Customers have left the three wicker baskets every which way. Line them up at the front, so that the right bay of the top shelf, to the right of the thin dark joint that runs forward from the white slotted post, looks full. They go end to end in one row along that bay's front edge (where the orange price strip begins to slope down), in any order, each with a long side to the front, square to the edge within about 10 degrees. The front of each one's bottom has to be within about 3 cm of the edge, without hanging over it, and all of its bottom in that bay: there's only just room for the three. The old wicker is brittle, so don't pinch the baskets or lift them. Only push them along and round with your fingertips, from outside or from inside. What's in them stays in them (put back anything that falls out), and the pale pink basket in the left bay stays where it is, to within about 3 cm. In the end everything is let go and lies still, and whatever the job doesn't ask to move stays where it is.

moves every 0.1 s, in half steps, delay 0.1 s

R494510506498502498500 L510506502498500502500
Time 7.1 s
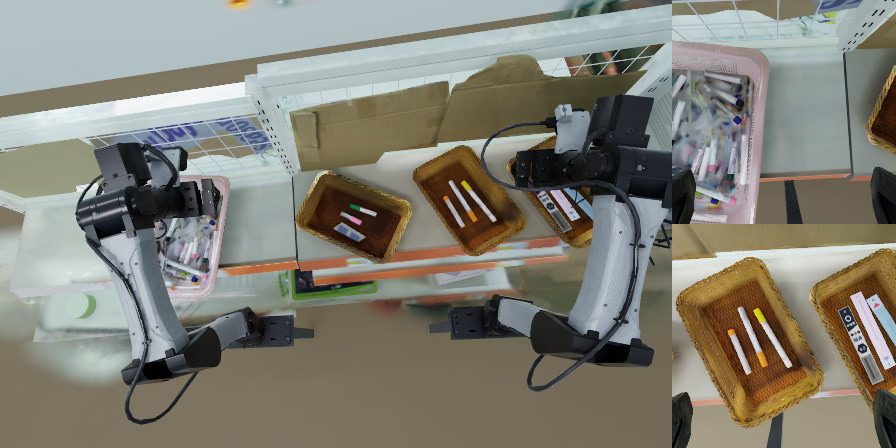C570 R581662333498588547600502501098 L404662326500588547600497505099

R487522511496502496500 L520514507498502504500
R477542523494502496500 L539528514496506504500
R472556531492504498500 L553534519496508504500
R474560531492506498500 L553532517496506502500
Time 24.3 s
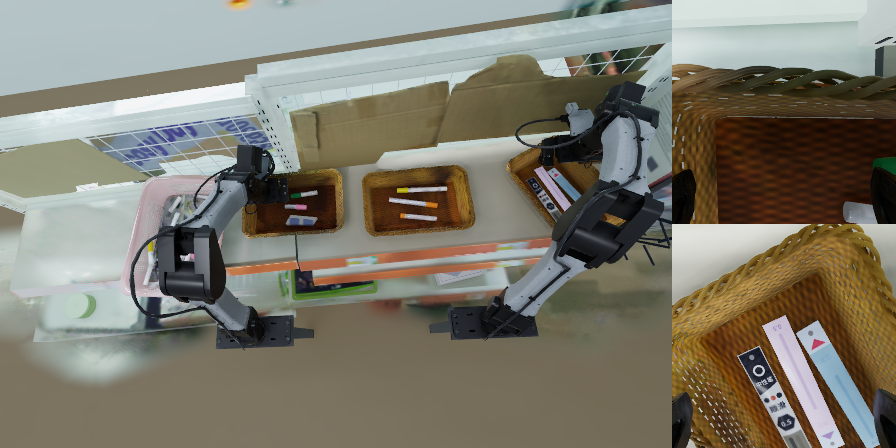C570 R621712361500598520600500500098 L424730354499595531600499506098

R494500502
hold
hold
hold
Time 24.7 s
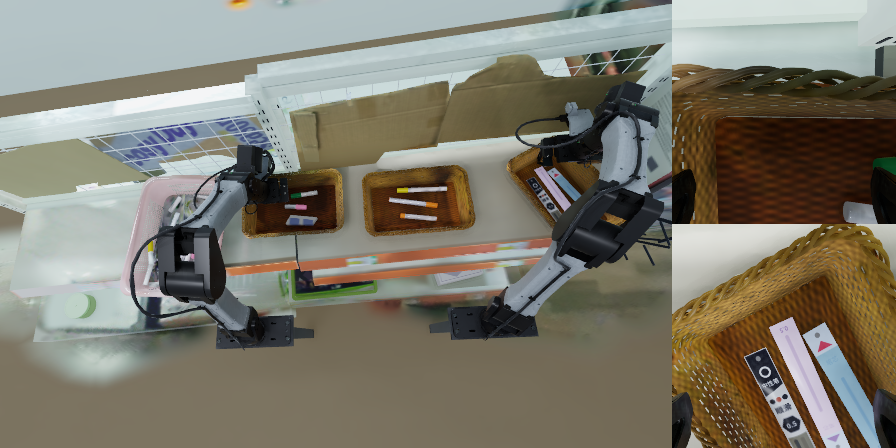C570 R620712361499598521600501501098 L424730354499595531600499506098

hold
R500512500
R500526500
R498556498
R492586492
R489582483490500504500
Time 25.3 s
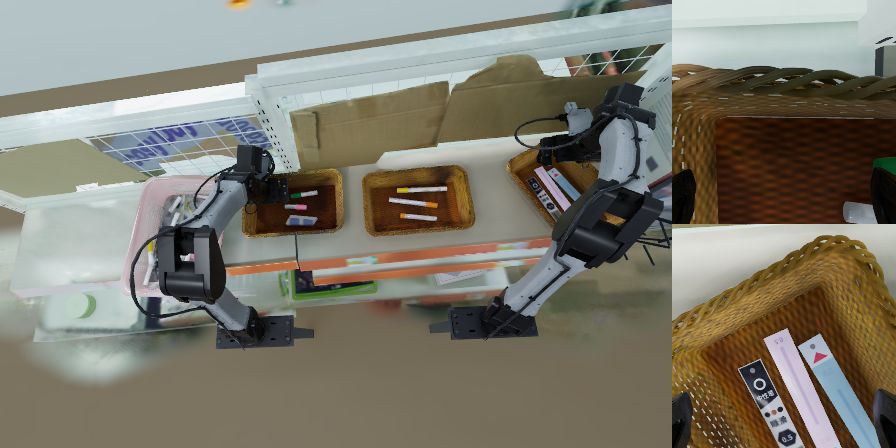C570 R621715363500597524600499501098 L424730354499595531600499506098

R483574483490500504500
R483568489494500502500
R462558492494500502500
R440548495490500502500
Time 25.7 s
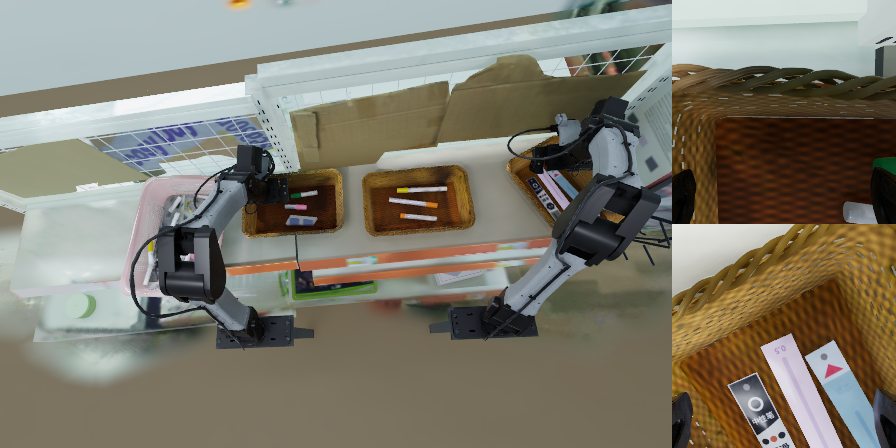C570 R620725363500597522600500501098 L424730354499595531600499506098

R427534478480500501500
R428524460472504499500
R435518437472508499500
R440512425476508495500
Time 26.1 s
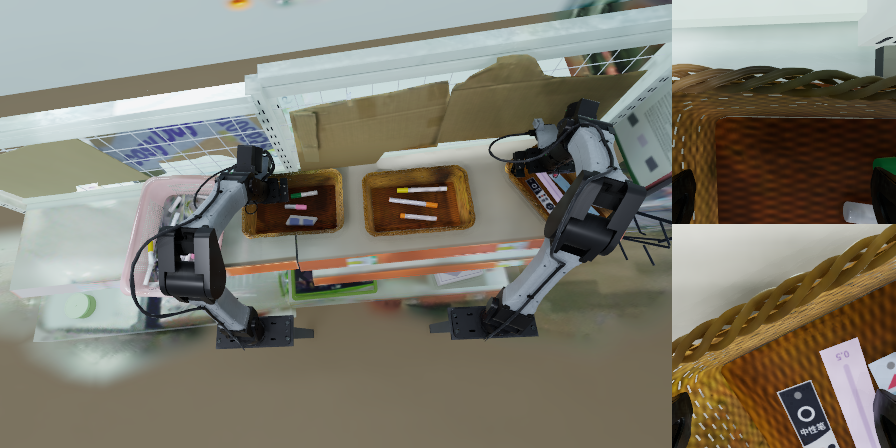C570 R607730360496599512600503505098 L424730354499595531600499506098

R455500434484508495500
R459482438496506492500
R459478434502506492500
R463480440502506492500
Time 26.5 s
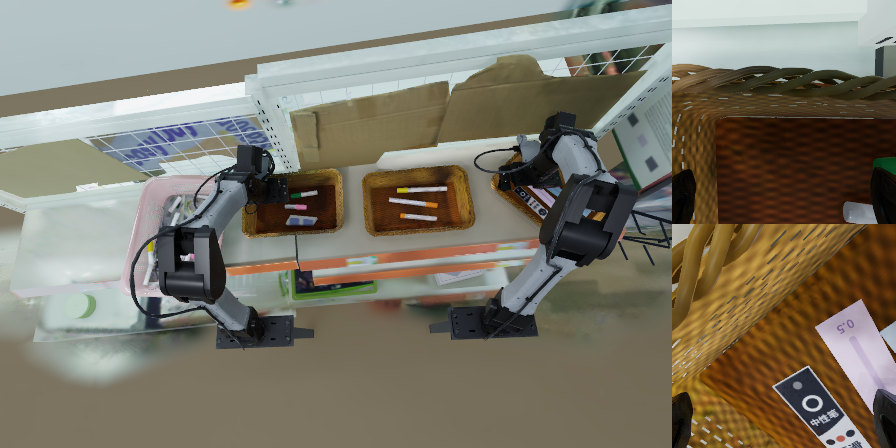C570 R599732349496600504600504504098 L424730354499595531600499506098

R463484438502506494500
R463490430502506494500
R469490436502506494500
R478490451502504494500
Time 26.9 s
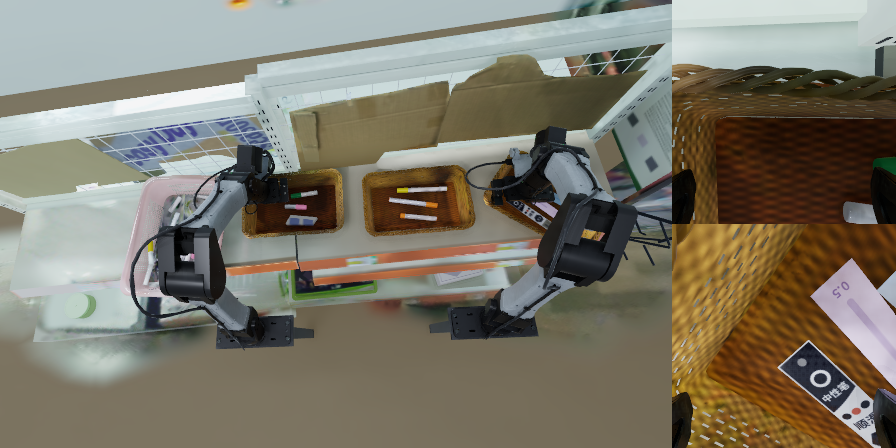C570 R593731339496600503600504503098 L424730354499595531600499506098

R484492461502504494500
R502490468502504494500
R519484479502504494500
R551476486502504494500
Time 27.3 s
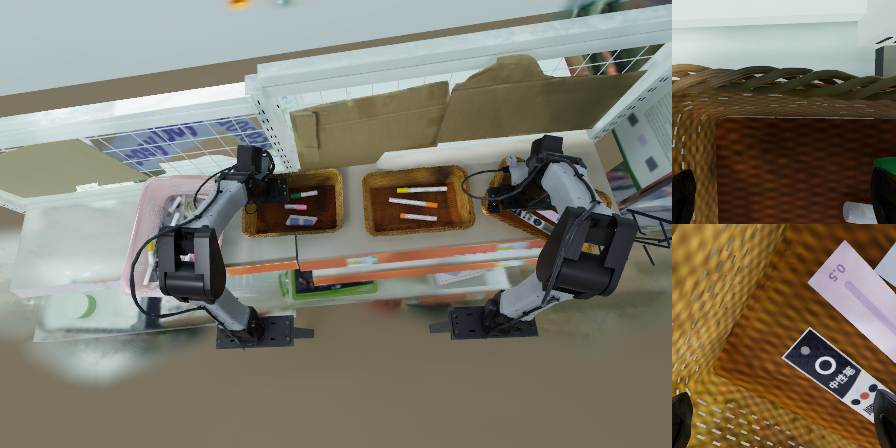C570 R591730336496600504600504503098 L424730354499595531600499506098

R575468490502504494500
R566466499504500492500
R570476505506496492500
R574492500502494494500
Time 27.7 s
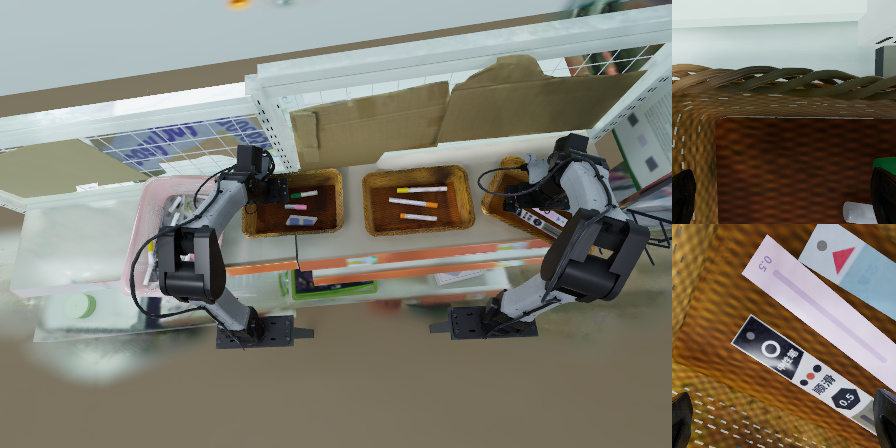C570 R601726335497600506600503500098 L424730354499595531600499506098

R590498498
R562500497498496496500
R562502497498494496500
R570502497498496496500
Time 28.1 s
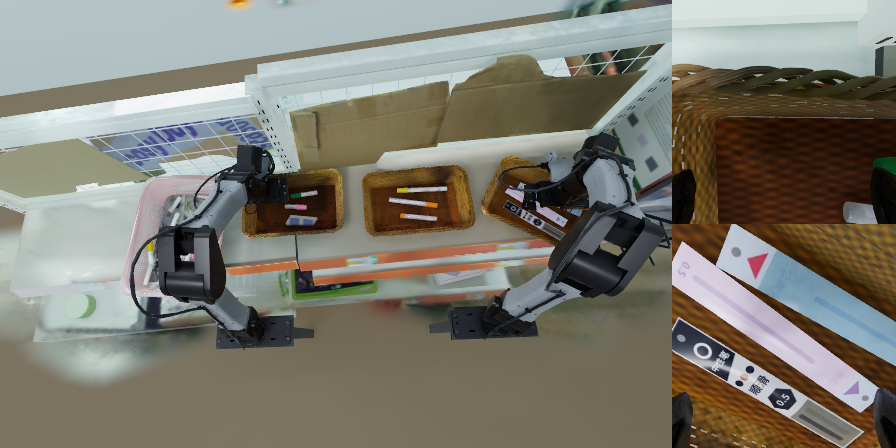C570 R613726336498600506600502500098 L424730354499595531600499506098

R580504498
R584512496
R582518496500494498500
R570518495498494498500
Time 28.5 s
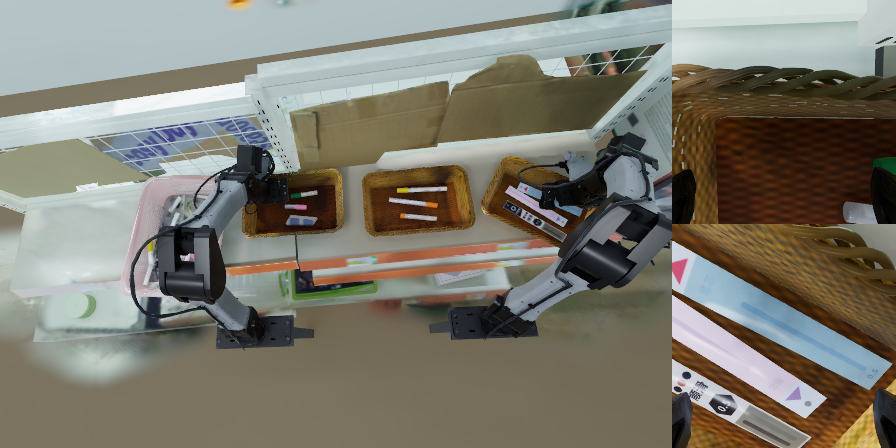C570 R627728336499600506600502499098 L424730354499595531600499506098

R560514509
R553506527
R552502549
R551502561
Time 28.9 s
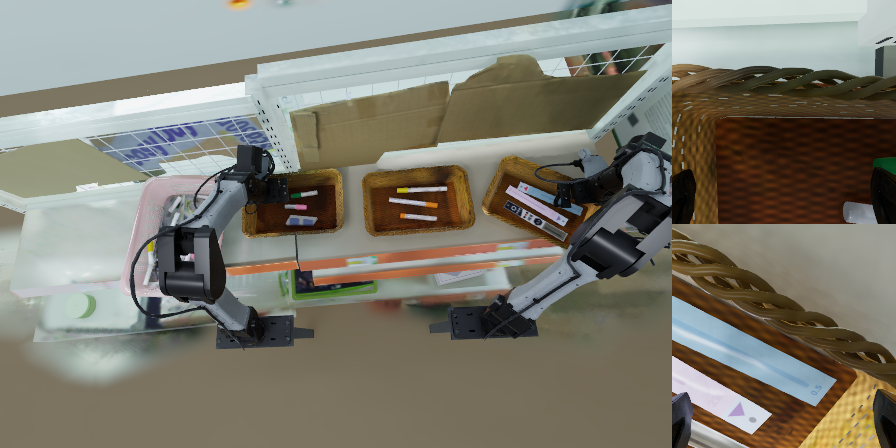C570 R636730340498600505600502501098 L424730354499595531600499506098

R541502554
R535502560
R533500566502500498500
R527502565
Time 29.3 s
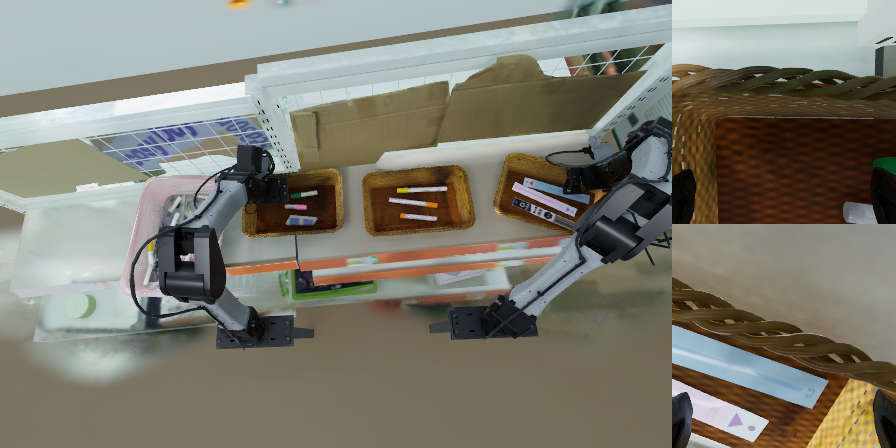C570 R644730350498600505600502502098 L424730354499595531600499506098

R519504571510502498500
R512504577516502501500
R509502567516504501500
R499504552516504503500
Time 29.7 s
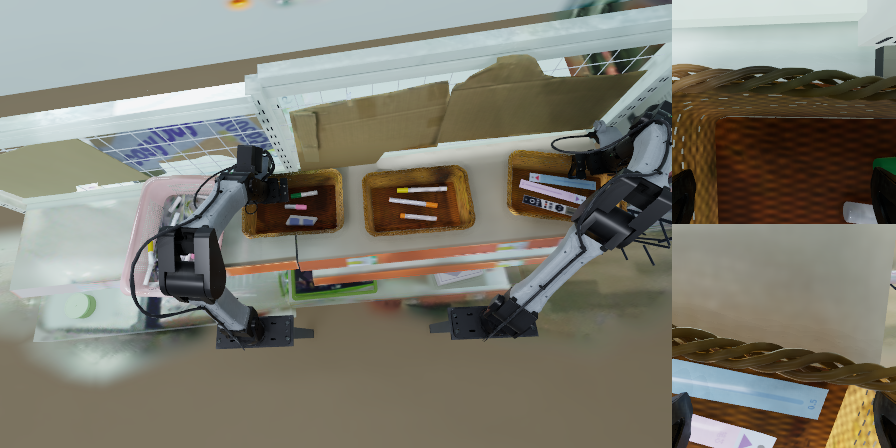C570 R648730361500599512600500503098 L424730354499595531600499506098

R498504544516504503500
R487498527512504503500
R476494509506502502500
R453484482500502502500
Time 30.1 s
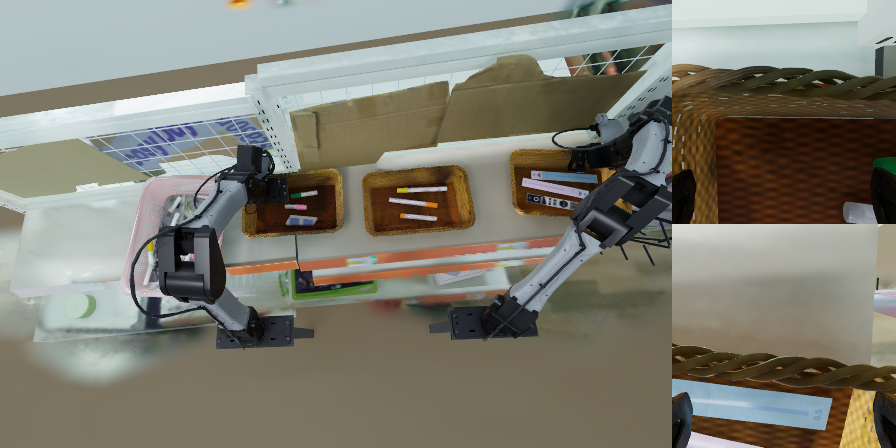C570 R648731365499598518600501503098 L424730354499595531600499506098

R434470463496502502500
R445450471
R449442474504504492500
R444456463502506492500
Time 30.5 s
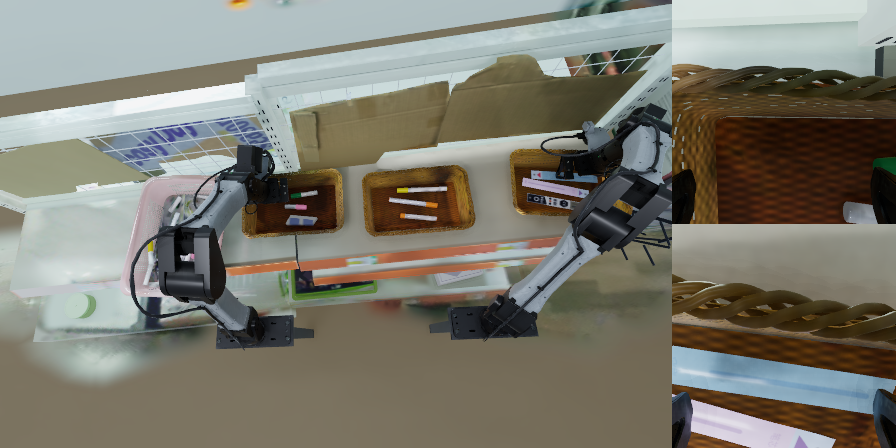C570 R639730359496599515600503504098 L424730354499595531600499506098

R434472451496506496500
R432478449494506494500
R432478447494504494500
R431478443494506492500
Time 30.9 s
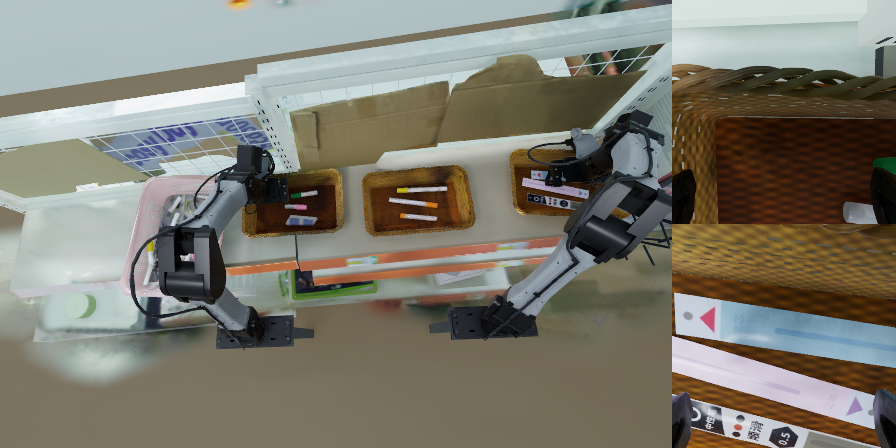C570 R628729351495599511600505504098 L424730354499595531600499506098

R433484445496506492500
R433492443494506492500
R444496449494506494500
R446502447494506494500
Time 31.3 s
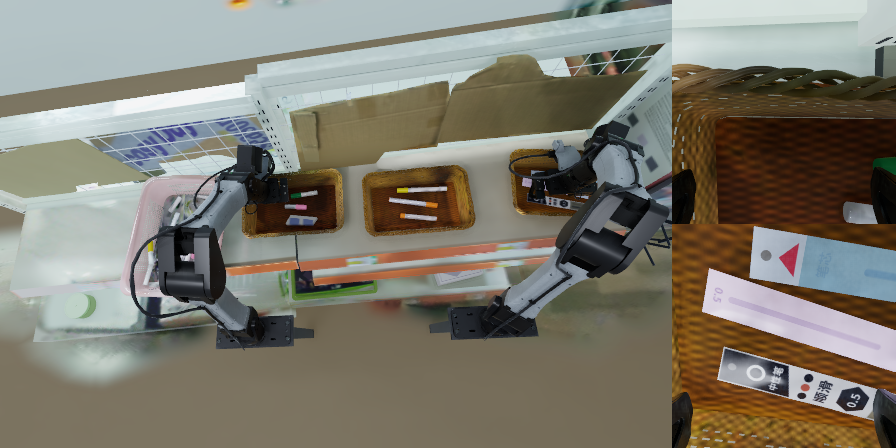C570 R616729343495600507600505504098 L424730354499595531600499506098

R445504445496506492500
R458500458496506492500
R478494451498506492500
R495492438500506492500
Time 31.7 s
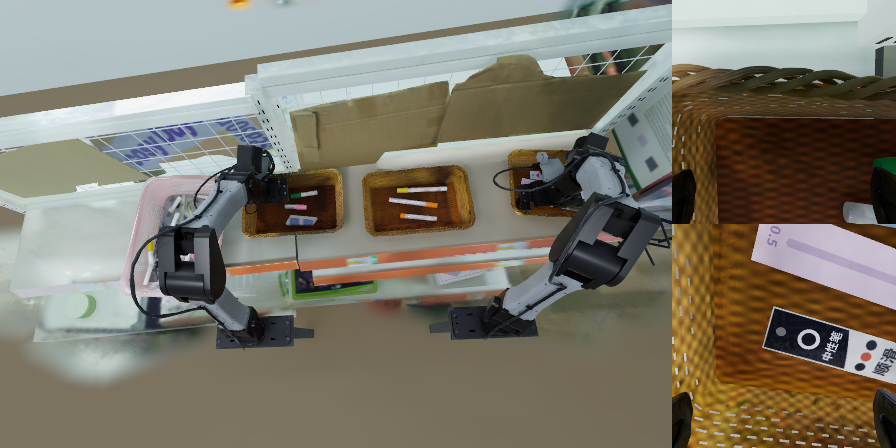C570 R609731337496600505600504504098 L424730354499595531600499506098

R512492426500504494500
R531492431502500494500
R547494446502496494500
R544496456500490494500
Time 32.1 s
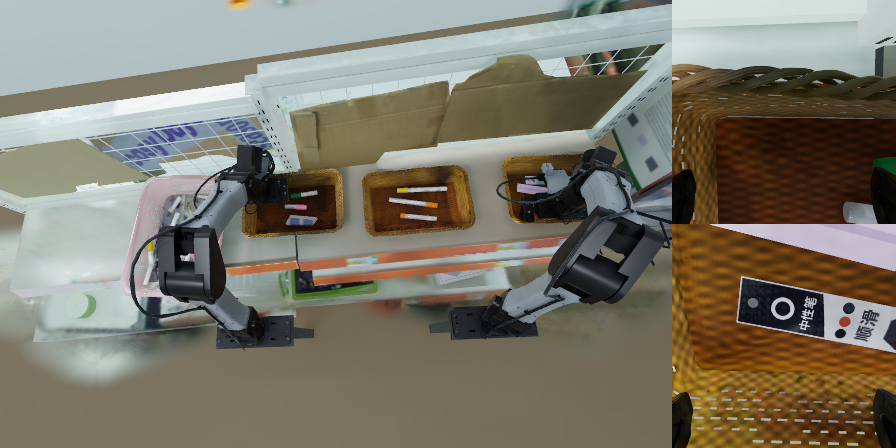C570 R613730328496600505600504501098 L424730354499595531600499506098

R538496466500490494500
R529496471500490494500
R525496477500492496500
R519496481500494496500
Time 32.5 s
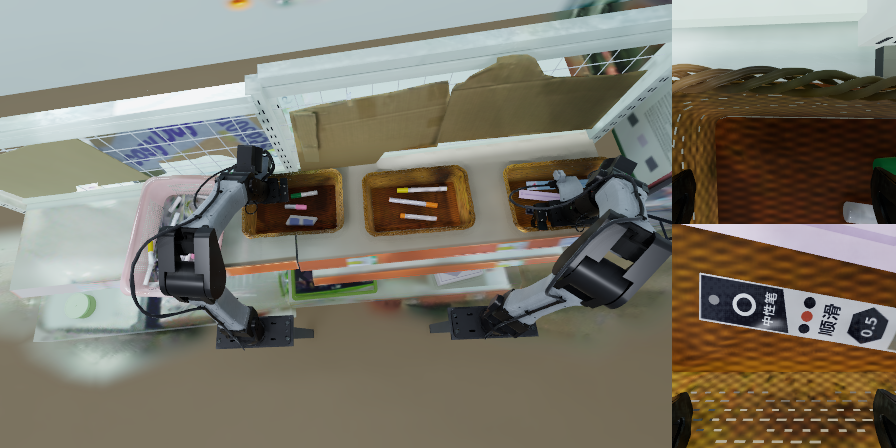C570 R618730324497600505600503505098 L424730354499595531600499506098

R519496485500496496500
R519496487
R521494487
R521496487
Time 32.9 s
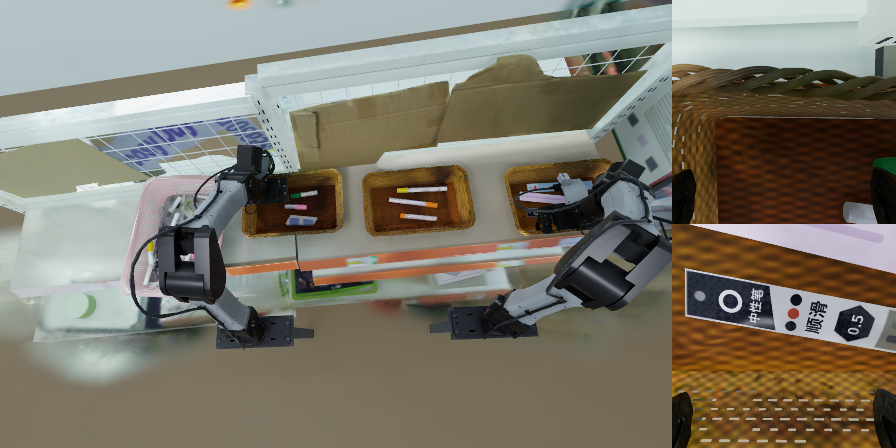C570 R621730322497600506600503507098 L424730354499595531600499506098

R518496491
R512496495
R508496496
R506498496
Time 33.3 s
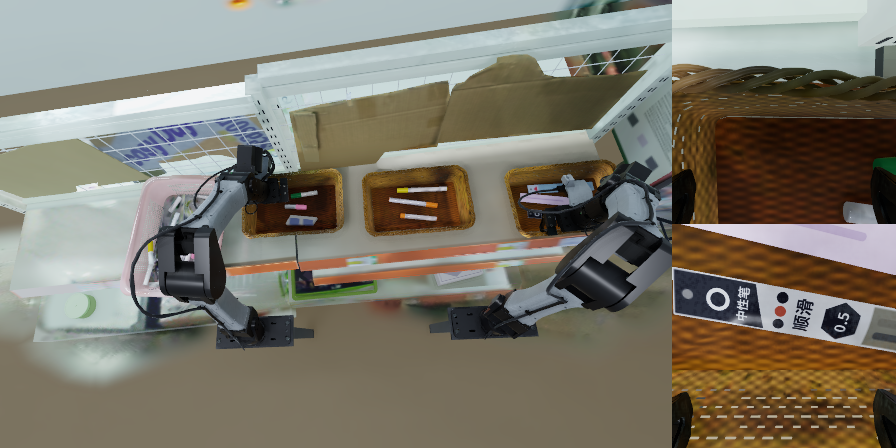C570 R622730322498600506600502507098 L424730354499595531600499506098

R506498496
R506498496
R506498496
R504498498
R504498498
hold
R510494510
R515490523
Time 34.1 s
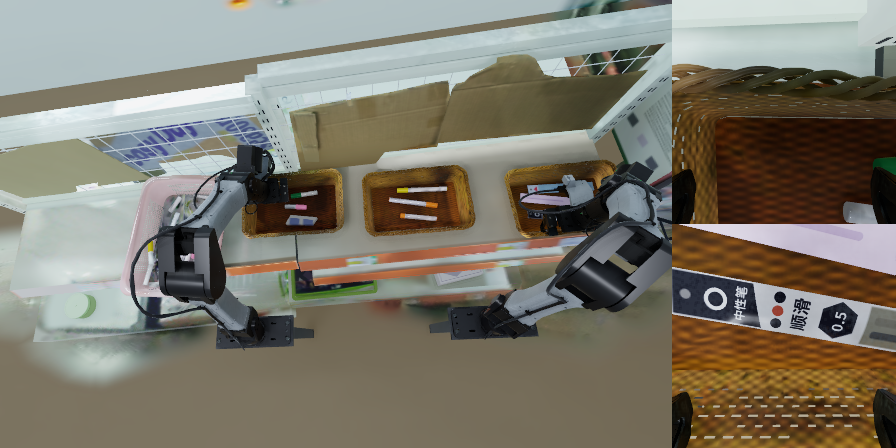C570 R623729322498600506600502507098 L424730354499595531600499506098

R518470535
R516454539
R510434537
R502426536
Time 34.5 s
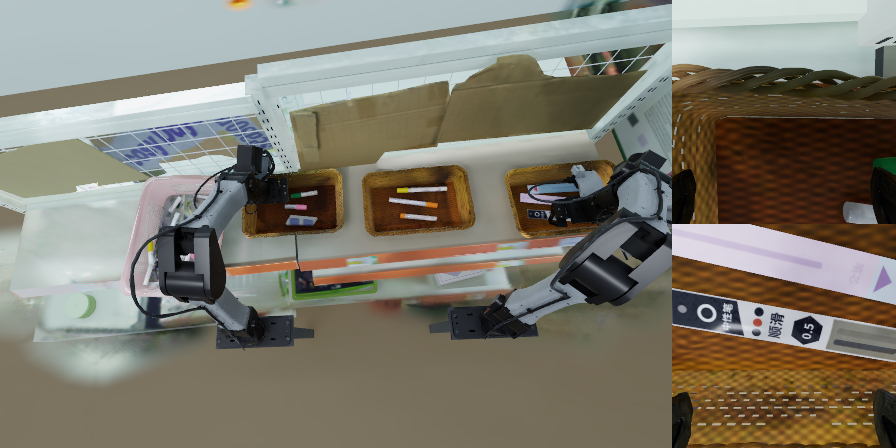C570 R627723326498600506600502507098 L424730354499595531600499506098

R467442528
R439458527504502498500
R435474517
R427474511506506498500
